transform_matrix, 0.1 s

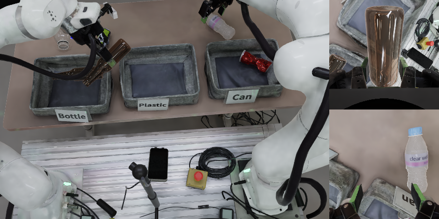R 575 -254 128, -5 16 -99, 52 -84 -16, 87. L 359 135 204, -19 -40 -90, -75 -53 40, 52. Camera -188 -17 1033, 39 -3 -92, -7 -100 0
right matrix: 0.851 0.523 -0.050 0.575 0.523 -0.837 0.163 -0.254 0.043 -0.165 -0.985 0.128; gripper: 0.087
left matrix: 0.631 -0.751 -0.194 0.359 -0.750 -0.527 -0.400 0.135 0.198 0.398 -0.896 0.204; gripper: 0.052

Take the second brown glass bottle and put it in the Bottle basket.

right matrix: 0.775 0.631 -0.015 0.609 0.632 -0.774 0.040 -0.291 0.014 -0.041 -0.999 0.105
left matrix: 0.419 -0.898 -0.132 0.349 -0.897 -0.388 -0.210 0.199 0.138 0.207 -0.969 0.198; gripper: 0.012
